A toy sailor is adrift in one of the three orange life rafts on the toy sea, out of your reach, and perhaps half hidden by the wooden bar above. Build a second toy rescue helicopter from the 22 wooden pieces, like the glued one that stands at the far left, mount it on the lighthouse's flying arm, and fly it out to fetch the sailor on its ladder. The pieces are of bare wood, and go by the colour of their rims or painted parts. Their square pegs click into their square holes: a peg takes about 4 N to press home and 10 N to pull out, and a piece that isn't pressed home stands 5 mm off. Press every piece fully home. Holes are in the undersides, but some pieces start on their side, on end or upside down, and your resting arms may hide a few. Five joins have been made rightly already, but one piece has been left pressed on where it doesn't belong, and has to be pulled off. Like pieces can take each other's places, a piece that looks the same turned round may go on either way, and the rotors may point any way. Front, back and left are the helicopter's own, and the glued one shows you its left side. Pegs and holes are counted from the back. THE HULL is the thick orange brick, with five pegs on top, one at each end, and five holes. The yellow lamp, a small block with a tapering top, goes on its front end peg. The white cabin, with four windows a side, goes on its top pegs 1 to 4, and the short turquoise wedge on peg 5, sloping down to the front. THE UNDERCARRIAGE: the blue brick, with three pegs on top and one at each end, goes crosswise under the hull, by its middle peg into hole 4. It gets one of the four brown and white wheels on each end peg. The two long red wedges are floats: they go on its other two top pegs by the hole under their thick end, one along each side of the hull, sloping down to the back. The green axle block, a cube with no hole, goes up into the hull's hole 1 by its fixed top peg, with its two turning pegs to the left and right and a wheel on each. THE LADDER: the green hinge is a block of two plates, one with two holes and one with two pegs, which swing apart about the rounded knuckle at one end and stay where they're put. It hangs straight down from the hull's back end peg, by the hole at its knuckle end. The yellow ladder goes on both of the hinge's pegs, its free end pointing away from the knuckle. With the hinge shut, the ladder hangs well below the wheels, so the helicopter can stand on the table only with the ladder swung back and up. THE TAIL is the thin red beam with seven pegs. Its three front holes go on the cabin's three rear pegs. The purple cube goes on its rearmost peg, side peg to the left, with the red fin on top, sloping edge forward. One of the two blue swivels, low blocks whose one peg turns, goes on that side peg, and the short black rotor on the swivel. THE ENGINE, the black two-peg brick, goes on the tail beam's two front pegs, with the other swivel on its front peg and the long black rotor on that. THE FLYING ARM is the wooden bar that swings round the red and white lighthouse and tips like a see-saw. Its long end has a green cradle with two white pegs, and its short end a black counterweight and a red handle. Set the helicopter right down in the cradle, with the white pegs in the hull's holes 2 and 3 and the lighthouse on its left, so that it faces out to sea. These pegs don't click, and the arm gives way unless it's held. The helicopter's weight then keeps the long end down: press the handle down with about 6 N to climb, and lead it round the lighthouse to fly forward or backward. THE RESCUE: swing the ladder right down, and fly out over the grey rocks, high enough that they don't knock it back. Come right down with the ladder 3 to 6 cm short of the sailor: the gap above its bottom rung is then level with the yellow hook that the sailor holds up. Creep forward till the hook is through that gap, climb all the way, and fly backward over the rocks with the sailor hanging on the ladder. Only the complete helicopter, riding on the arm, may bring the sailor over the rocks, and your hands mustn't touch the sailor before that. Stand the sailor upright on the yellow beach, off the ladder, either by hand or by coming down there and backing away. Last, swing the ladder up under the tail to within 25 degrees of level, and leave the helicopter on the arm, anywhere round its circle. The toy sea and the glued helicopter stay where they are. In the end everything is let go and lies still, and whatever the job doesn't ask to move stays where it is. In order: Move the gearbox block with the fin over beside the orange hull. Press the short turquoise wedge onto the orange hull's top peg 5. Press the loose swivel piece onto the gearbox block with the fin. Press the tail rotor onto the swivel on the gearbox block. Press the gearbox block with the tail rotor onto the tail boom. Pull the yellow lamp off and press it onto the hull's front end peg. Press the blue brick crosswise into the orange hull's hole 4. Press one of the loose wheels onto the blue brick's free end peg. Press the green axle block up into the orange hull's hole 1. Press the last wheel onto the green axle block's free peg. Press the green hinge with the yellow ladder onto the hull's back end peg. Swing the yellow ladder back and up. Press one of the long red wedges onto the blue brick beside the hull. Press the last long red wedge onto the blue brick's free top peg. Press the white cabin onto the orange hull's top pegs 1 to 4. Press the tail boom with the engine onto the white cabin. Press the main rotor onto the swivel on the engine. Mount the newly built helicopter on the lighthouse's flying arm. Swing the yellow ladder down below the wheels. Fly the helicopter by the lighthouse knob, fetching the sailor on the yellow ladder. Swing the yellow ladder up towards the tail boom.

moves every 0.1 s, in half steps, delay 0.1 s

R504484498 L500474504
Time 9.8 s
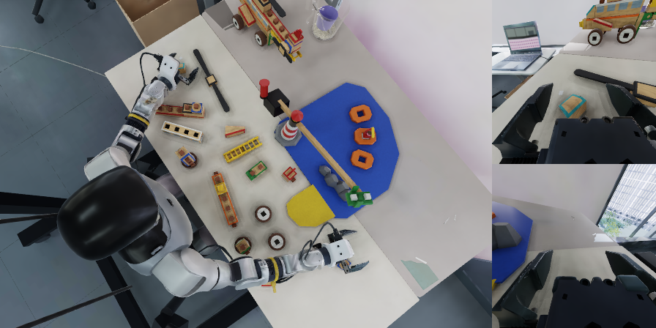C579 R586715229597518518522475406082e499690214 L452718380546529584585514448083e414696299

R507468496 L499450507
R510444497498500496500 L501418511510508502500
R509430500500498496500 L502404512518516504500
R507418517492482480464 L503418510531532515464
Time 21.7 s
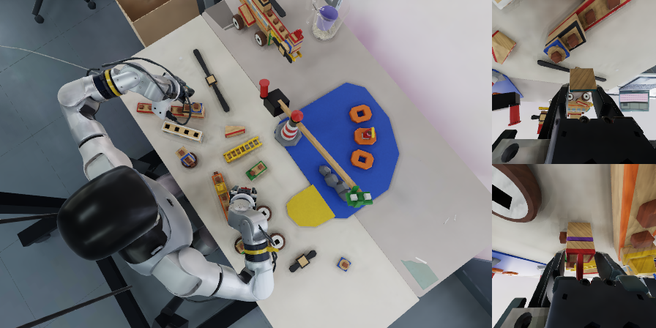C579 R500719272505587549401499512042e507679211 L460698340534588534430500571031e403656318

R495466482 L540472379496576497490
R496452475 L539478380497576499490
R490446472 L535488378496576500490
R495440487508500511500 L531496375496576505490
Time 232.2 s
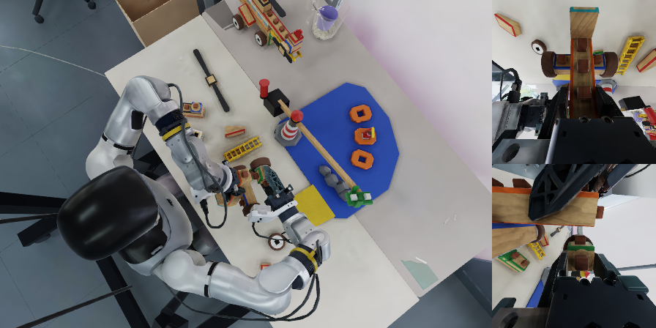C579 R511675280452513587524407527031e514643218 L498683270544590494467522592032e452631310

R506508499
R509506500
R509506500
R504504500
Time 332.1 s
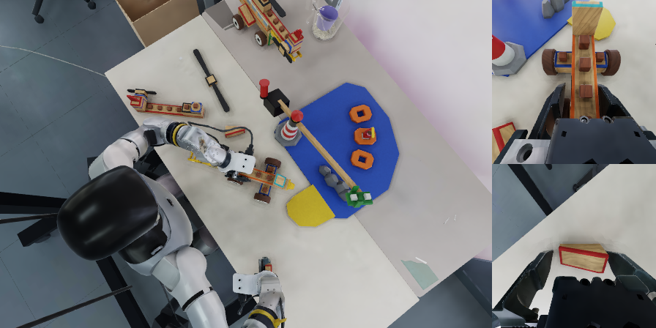C579 R514725208500600503499497600081e498641190 L506714283568571481471501404043e438687309

L477472503
L479476502e489486517
L482480500e490482519
L484482499
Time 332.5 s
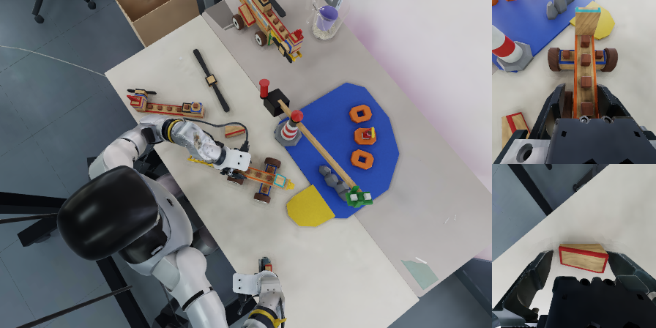C579 R514725208500600503499497600081e498641190 L502711285568571481472502404043e437686311

L488482495
L489480497
L488484502
L487482500
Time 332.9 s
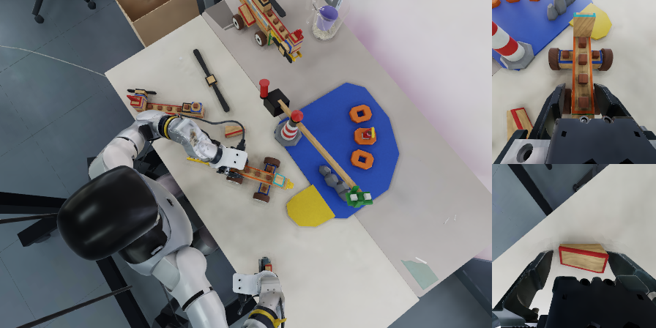C579 R514725208500600503499497600081e498641190 L500708285568571481471501404043e435684313

L488484499e490480516
L492490497e492482515
L495496496
L499498489
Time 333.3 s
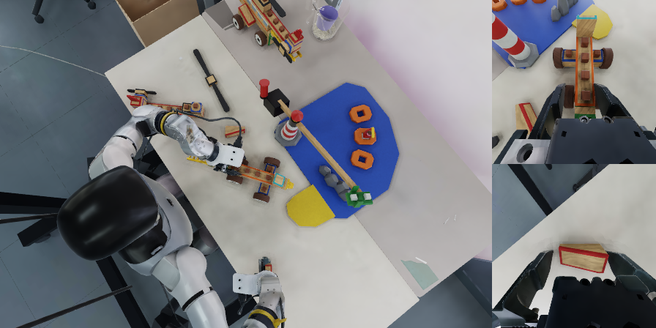C579 R514725208500600503499497600081e498641190 L499707285568571481472502404043e434682314

L499496494
L498498496
L498498496
hold
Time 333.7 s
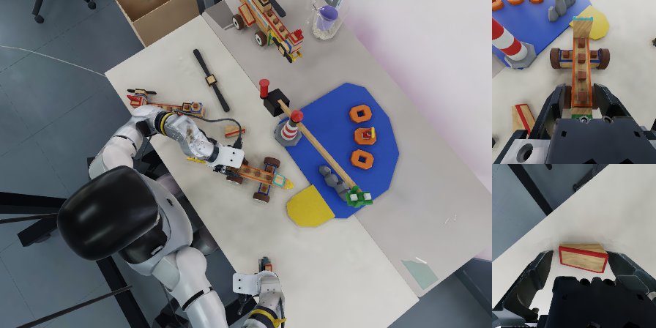C579 R514725208500600503499497600081e498641190 L499707285568571480471501404043e434682314

hold
hold
hold
R500500500500498500460 L495482507
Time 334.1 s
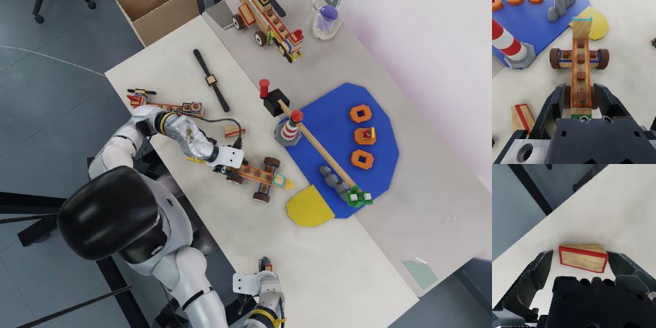C579 R514725208500600503499497600081e498641190 L499706285568571480471501404043e434681315

R500500500500498500460 L489464513501502502500
R500500500500500500462 L494458523505504509500
R500500500500500500467 L503464528504506516500
R500500500500500500467 L514472540503504523500e535426524
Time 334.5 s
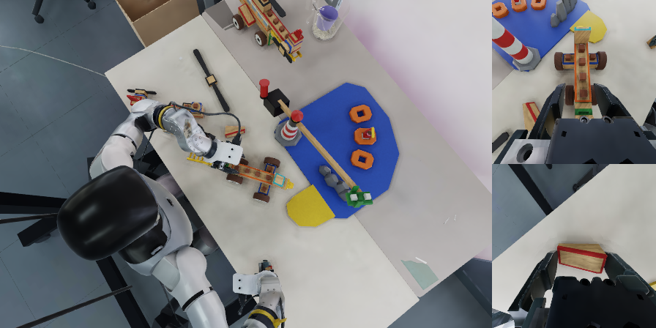C579 R514725208500600503499497600063e498642190 L498699288566573480468503405043e437675318

R500500500500500500467 L518476547501502529500e535418520
L518482552503502532500
L518488552503500537500
R501484502497500506490 L516490561509496538500
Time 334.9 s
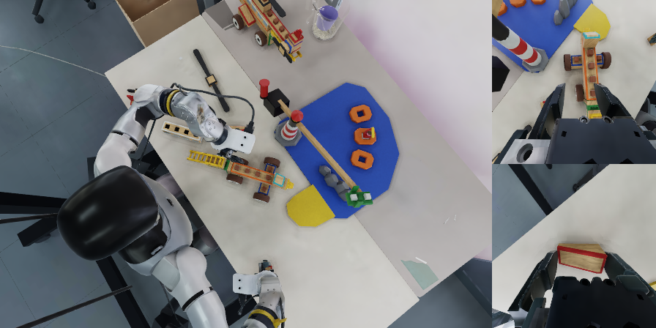C579 R514725208500600503499497600063e498641190 L502693294552583479463500407043e444661319

R502468504492502511490 L515490562509494538500e541412483
R512450523495504507490 L505500565512492539500e533414481
R521440543500506500490 L502504564512490536500
R535434574507514483490 L492516563513486538500
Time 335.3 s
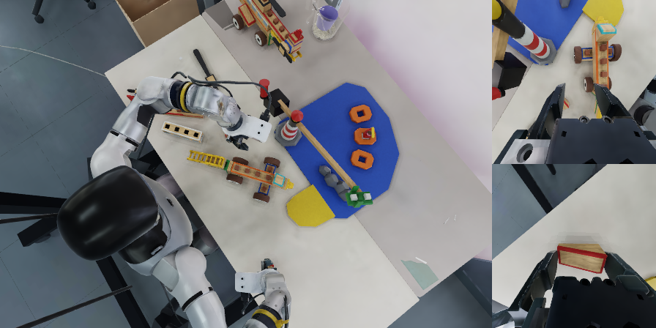C579 R517719211497600500499500600063e497641190 L504691302533593484464497407043e452648316

R542434598513524468490 L489518560513484538500
R531438594514534466490 L474528563517478545500
R520440580511540469490 L463538567520472551500
R508444566512546480490 L452546568520468551500
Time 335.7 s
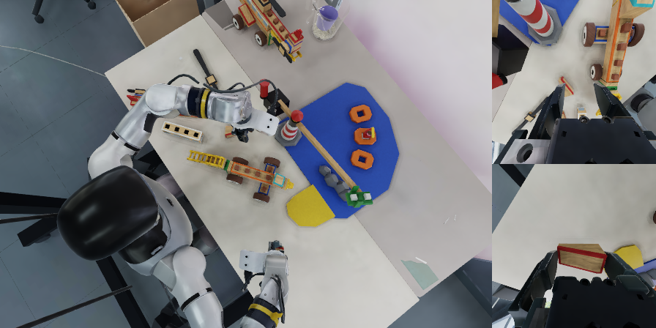C579 R522708225515599504514493599063e497640190 L500696309507599492472494404043e460643309

R500450561515550485490 L452544564522466545500
R499458562519554497490 L457536556519470535500
R502464564520558503490 L464530548517474527500
R511468576521562509490 L470530541515480519500
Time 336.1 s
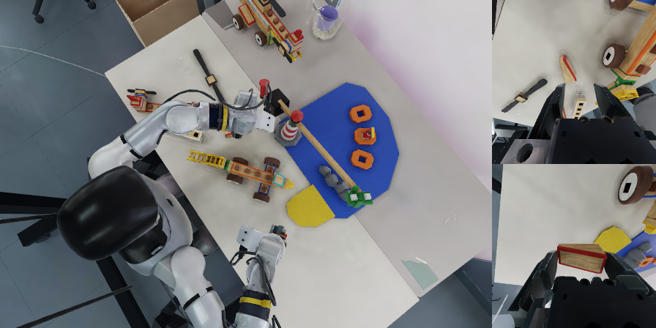C579 R522701237521598507542484589063e501642194 L493704314483598497487494401043e466649302

R518470586520566512490 L473536535514484518500
R525472591517564511490 L476540528513488511500
R529472593514562509490 L484542524513492507500
R525474591509556504490 L485516533508492498500
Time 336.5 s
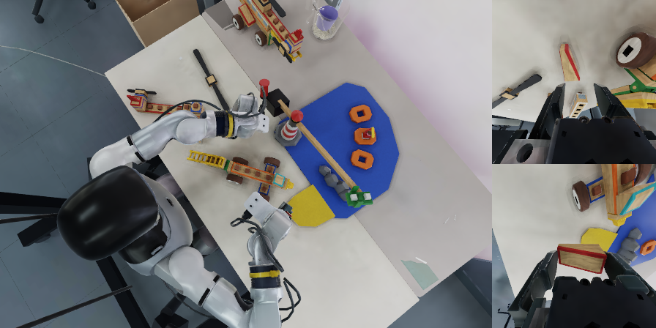C579 R524698254515598510571482568063e511648207 L488713315474596497493495400043e467655301

R526474588506556499490e527488612 L487496536503494494500
R513476581501552497490e511476616 L484476538498496488500
R501482572496552500490 L484474529496500484500
R489488565491550500490 L488464529496502475500e444444557
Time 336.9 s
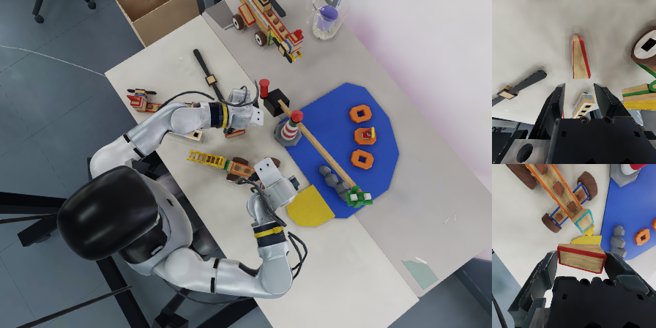C579 R525694270517598506587482547063e515647227 L484712321479598495495494400043e462652307

R485484562490550498490 L494460523495504469500e437446551
R480486556493550499490 L523464522494504454500
R474490554495548503490 L543468534494500442500
R476496544498550505490e445460576 L575472540497498438500
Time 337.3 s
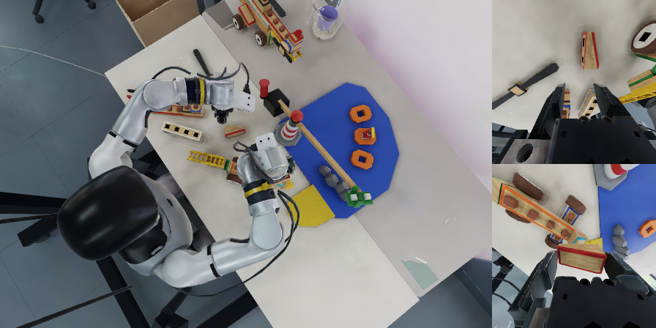C579 R522693281519598495596482524063e509645246 L485707327503600491493491401043e452646316

R471504540501548511490 L583476554501494443500
R486512537507546512490 L573482561507492453500
R496510540510542511490 L559484564509490461500
R510510536515540508490 L540488558510492472500
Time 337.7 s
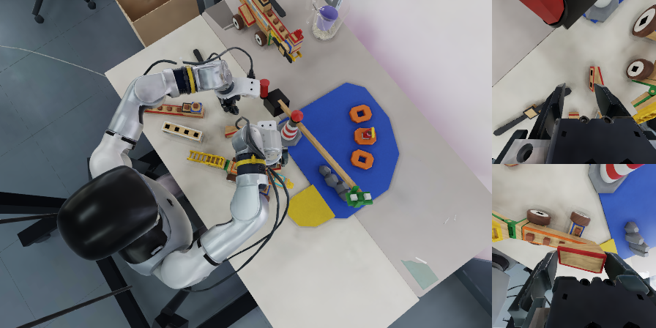C579 R518696287510599491599489497063e501643257 L497705334531595491494493400043e448648319

R511516530514538506490 L529490555508492477500
R514524522516538505490 L516490539507494487500
R515530519517536502490 L509492525505496493500
R512528510512526501490 L502492517
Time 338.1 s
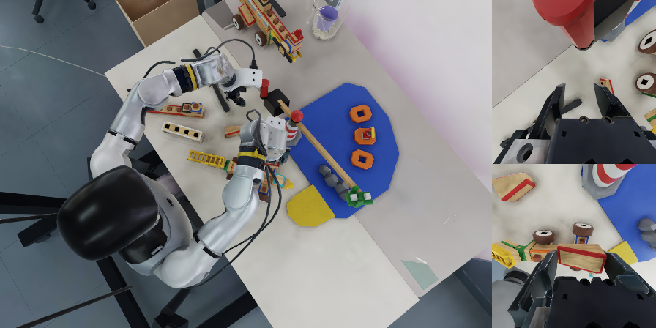C579 R519703291504600497597496475063e498649261 L501705339540591494495495400043e449650318

R502524504507514501490 L500494513
R496514502 L499494514
R492508502 L498494513
R490502503 L499494512
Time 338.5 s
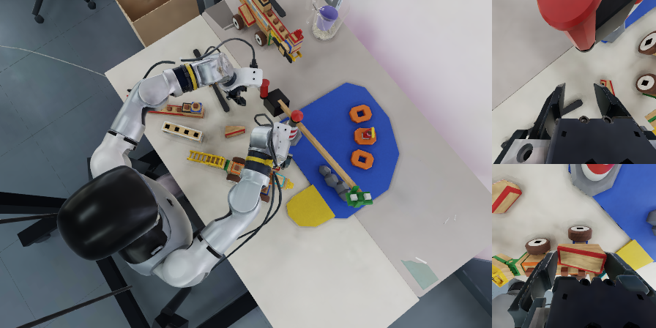C579 R519708290503600498595497468063e500652260 L501705340540591494495496400043e449650318

R488500504502498499490 L499496507
R493496504e500488500 L501496506
R492494506
R497492508
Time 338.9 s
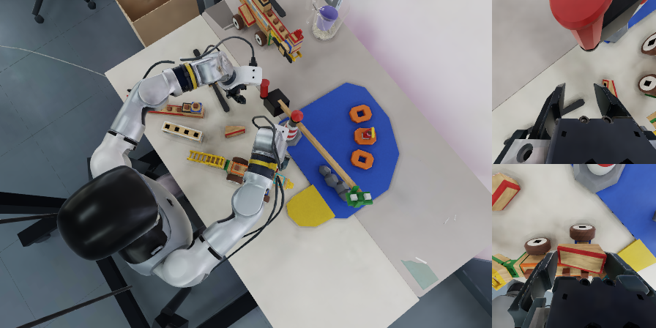C579 R517709289502600498595497468063e501653259 L501704341541591496497497400043e449650318

R502488508
R504486507
R502486508
R501492506
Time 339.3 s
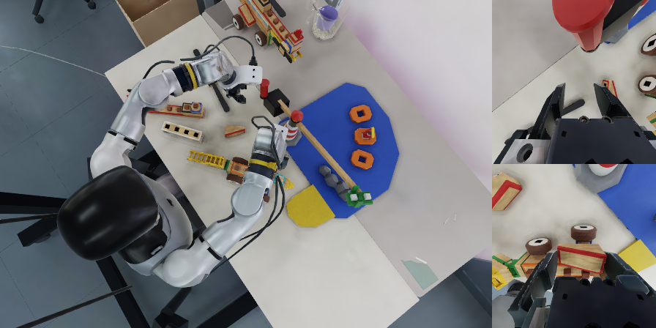C579 R518709290503600498595497468063e501652259 L501704341541591496497497400043e449650318

R500496504
R499496503
hold
hold
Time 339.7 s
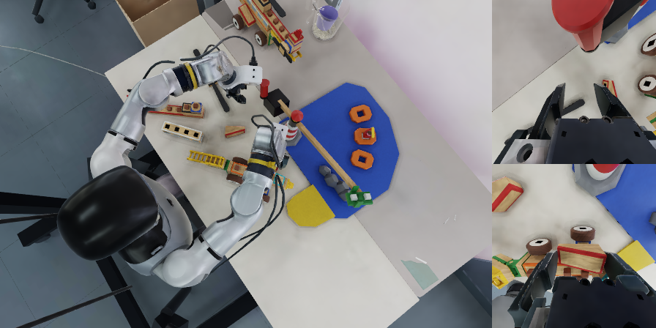C579 R518708290504600499595496469063e501652259 L501704341541591496496497400043e449650318

hold
R495510498499496503490
R490520494496494502490
R494522492496494502490
R495520491
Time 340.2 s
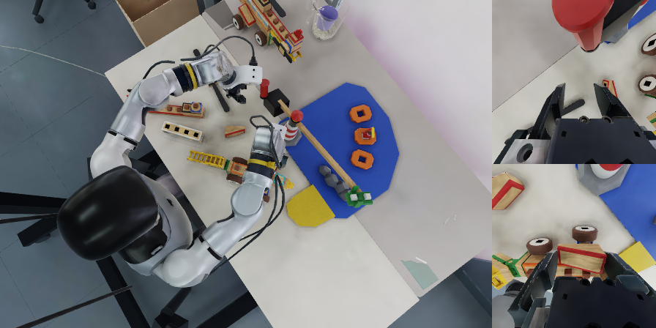C579 R517710289503600497596496471063e501652258 L501704341541591496496497400043e449650318

R495512496
R495510498
R495508498
R496508497
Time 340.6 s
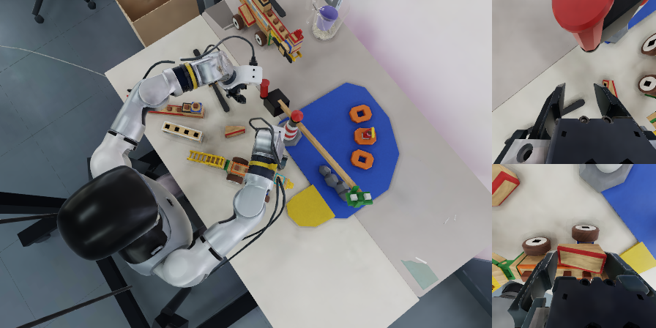C579 R517711289504600497596496472063e502654258 L501704341541591496496497400043e449650318

R495508498
R497508499e502492499
R497508499e502490499
R499506498
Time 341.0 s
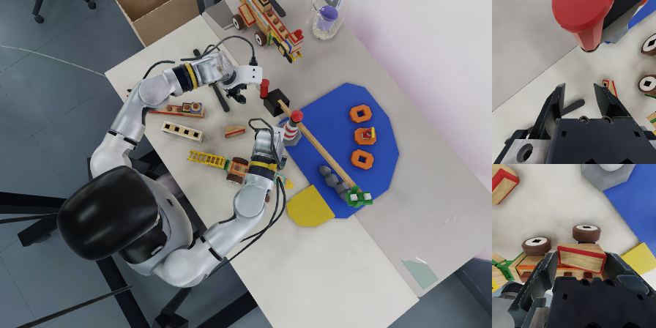C579 R516712289503600498596496473063e502653258 L501704341541591496496497400043e449650318

R498508496
R495508496
R495510496
R495510498
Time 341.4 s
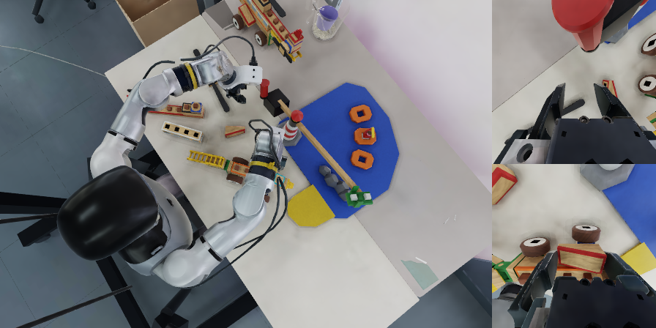C579 R517712289504600498596496472063e503653257 L501704341541591496496497400043e449650318

R495510498
R496510497
R495510498
R495510498
